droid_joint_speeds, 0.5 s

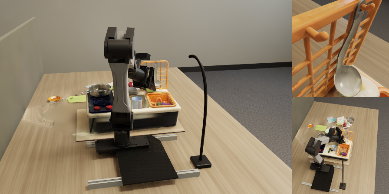R joints -15 80 39 6 37 12, 314 -180 121, 48 -75 -46, -78 -61 17, 50. Camera -903 115 597, 90 -20 -38, -22 -98 1

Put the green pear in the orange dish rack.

[-0.01, -0.01, -0.02, 0.02, -0.02, -0.01, 0.59]
